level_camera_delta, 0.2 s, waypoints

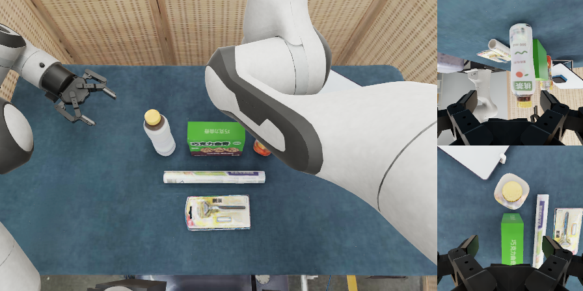R 86 600 355, 0 100 0, 0 0 -100, 85. L -308 674 388, 81 38 -44, 48 -3 87, 85. Camera 855, 1 92 39, 100 -1 0

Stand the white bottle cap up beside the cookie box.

R500500500500500500500 L498498499496502501500
